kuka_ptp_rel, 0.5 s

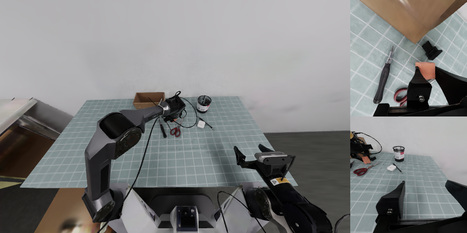R joints -2 1 1 8 25 -12, 175 -287 125, 93 1 -37, 5 -100 8, 100. L joints -39 123 -95 24 54 -89, 416 47 39, 36 10 -93, 58 -80 14, 36. Camera 19 30 564, 61 1 -79, 0 -100 -2

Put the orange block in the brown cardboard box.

L: PTP_REL {A1 4.59, A2 -9.47, A3 -5.51, A4 -7.12, A5 8.28, A6 17.68}
L: GRIP(0.0)
